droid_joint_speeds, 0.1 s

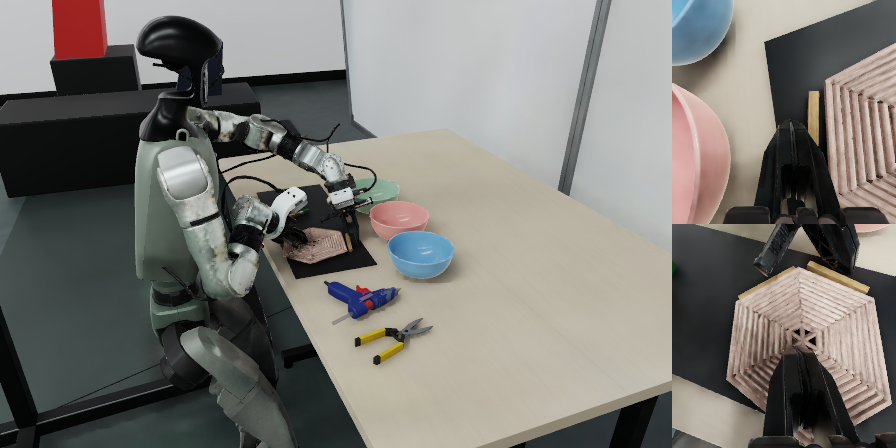R joints -21 -18 43 -37 69 54 -69, 229 13 23, 70 30 -65, 38 -92 -2, 0. L joints -77 37 -85 33 -36 -2 -41, 343 -5 15, 13 -67 -73, -95 12 -28, 0. Camera 7 -1029 628, 24 85 -47, 96 -28 -1

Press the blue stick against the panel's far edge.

[0.10, -0.06, 0.10, 0.03, -0.22, -0.19, 0.16, 1.00, 0.02, 0.18, -0.03, -0.38, -0.01, 0.14, 0.15, 1.00]
